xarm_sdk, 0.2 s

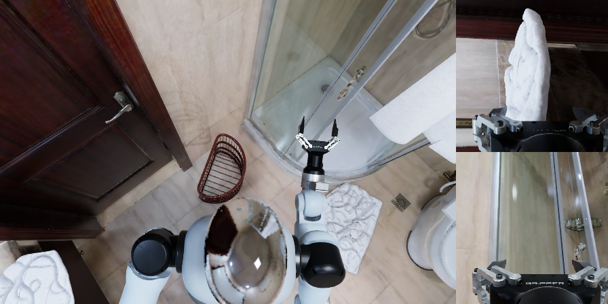R 439 -264 1135, 94 -4 34, -3 -100 -4, 103. L -285 655 778, 31 95 -9, 0 -9 -100, 103. Camera 43 35 1954, 30 0 -95, 5 -100 1
right.set_servo_cartesian([438.9, -264.1, 1135.4, -6.3, -70.0, -175.8])
right.set_gripper_position(850)
left.set_servo_cartesian([-285.4, 654.7, 778.1, -95.1, -1.8, -18.1])
left.set_gripper_position(850)

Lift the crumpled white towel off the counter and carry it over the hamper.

left.set_servo_cartesian([-286.0, 666.1, 779.1, -94.9, -1.6, -17.6])
